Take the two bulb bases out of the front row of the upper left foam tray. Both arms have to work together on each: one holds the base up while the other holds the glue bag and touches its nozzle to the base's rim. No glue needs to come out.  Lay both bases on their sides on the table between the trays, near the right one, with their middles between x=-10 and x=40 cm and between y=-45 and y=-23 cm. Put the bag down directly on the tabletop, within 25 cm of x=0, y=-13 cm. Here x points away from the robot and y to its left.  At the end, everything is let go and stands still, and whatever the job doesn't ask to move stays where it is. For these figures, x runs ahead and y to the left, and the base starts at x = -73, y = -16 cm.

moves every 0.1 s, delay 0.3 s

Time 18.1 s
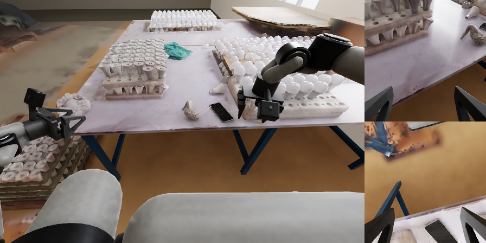C545 R553585336497600493403499524070e614535276 L407588345543534584589501454066e430593230

Le504496500
B504498500
B509496500
B514495501
B517493501
B518493501
B518492501
B518492501
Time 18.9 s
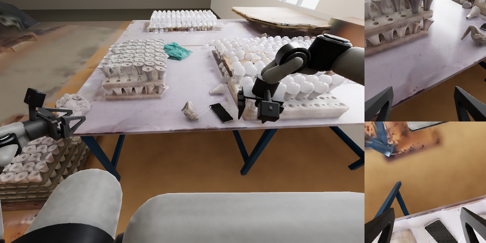C545 R553585336497600493403499524070e614535275 L407588345543534584589501454066e430593230

B518492501
B518492501
B518493501
B518493501
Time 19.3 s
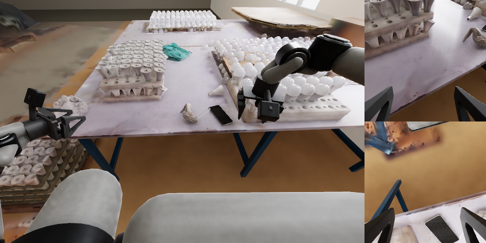C545 R553585336497600493403499524070e614535275 L407588345543534584589501454066e430593230

B518493502
B518492502
B518492502
B518492501
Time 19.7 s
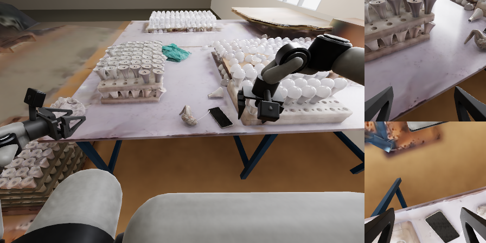C545 R553585336497600493403499524070e614535275 L407588345543534584589501454066e430593230

B518492501
B518492501
B517492501
B517493502
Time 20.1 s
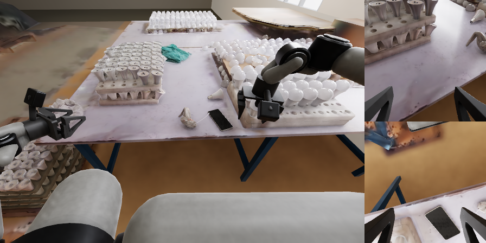C545 R553585336497600493403499524070e614535275 L407588345543534584589501454066e430593230

B517493502
B518493502
B518492501
B518492501
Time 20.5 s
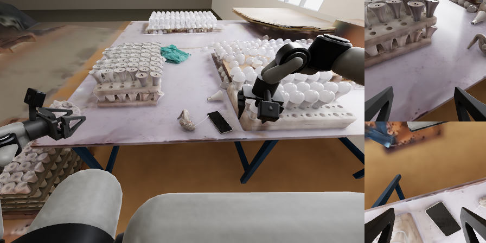C545 R553585336497600493403499524070e614535275 L407588345543534584589501454066e430593230

B518492501
B518492502
B518493502
B518493502
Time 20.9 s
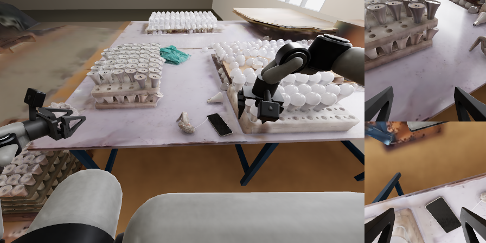C545 R553585336497600493403499524070e614535275 L407588345543534584589501454066e430593230

B518493501
B518492501
B518492501
B518492502
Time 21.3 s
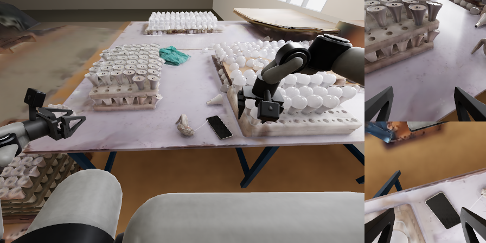C545 R553585336497600493403499524070e614535275 L407588345543534584589501454066e430593230

B518492502
B518492501
B518492501
B518492501
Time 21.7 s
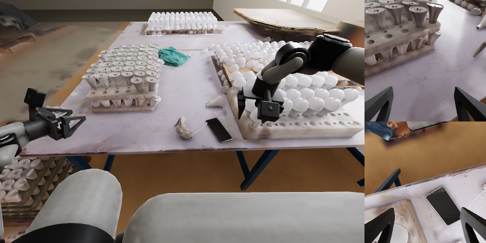C545 R553585336497600493403499524070e614535275 L407588345543534584589501454066e430593230

B518493502
B518493502
B518493502
B518492501
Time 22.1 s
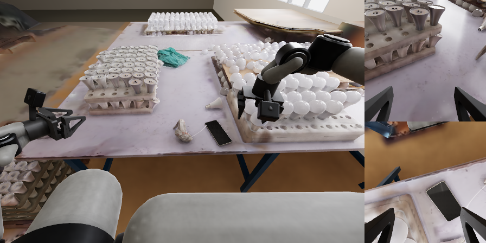C545 R553585336497600493403499524070e614535275 L407588345543534584589501454066e430593230

B518492501
B518492501
B518492501
B517492502
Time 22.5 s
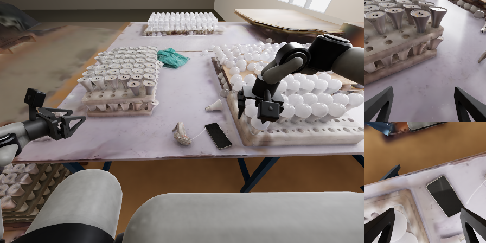C545 R553585336497600493403499524070e614535275 L407588345543534584589501454066e430593230

B517492502
B518493501
B518493501
B518493501
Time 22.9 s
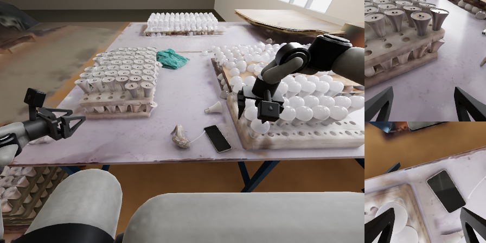C545 R553585336497600493403499524070e614535275 L407588345543534584589501454066e430593230

B518492502
B518492502
B518492502
B518492501
